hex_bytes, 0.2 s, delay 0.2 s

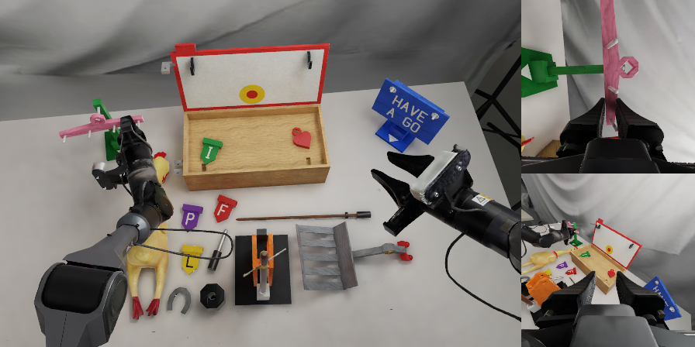R 196 561 277, -60 40 69, 69 -17 70, 31. L -287 742 468, -36 5 93, 4 -100 7, 17. Camera 899, 0 90 43, 100 0 0

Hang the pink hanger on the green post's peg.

800800800800800800AC97FC7FD7FE800800800FFF
